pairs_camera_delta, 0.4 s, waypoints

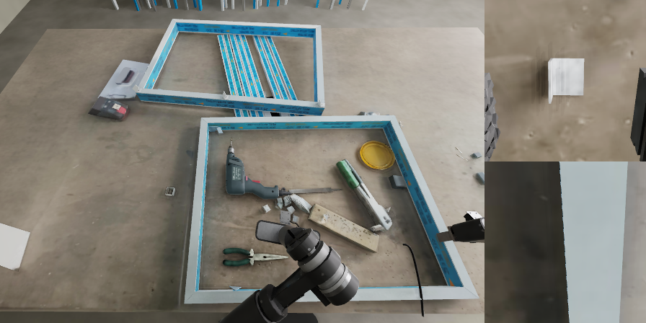R 604 213 580, -1 47 88, 100 3 0, 80. L 111 205 615, 4 24 97, 98 17 -8, 42. Camera 717, -1 -46 -89

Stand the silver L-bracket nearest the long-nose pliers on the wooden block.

R: position x=-2 y=-1 z=+0 | L: position x=-8 y=+25 z=+46 rotation rx=-0.4 ry=+0.2 rz=+0.0 grip=-13
